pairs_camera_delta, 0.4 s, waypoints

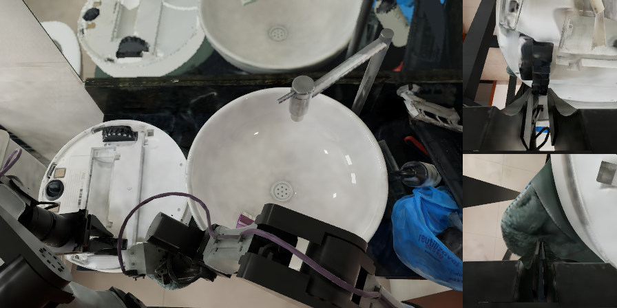R -108 243 885, -49 40 78, -18 -92 35, 3. L -260 179 826, 30 40 86, -1 -90 43, 19. Camera 930, -7 -41 -91

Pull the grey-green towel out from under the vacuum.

R: position x=+3 y=+2 z=+2 rotation rx=-0.3 ry=+0.7 rz=-0.4 grip=-1 | L: position x=-4 y=-2 z=+1 rotation rx=+1.4 ry=-1.1 rz=+2.3 grip=-19
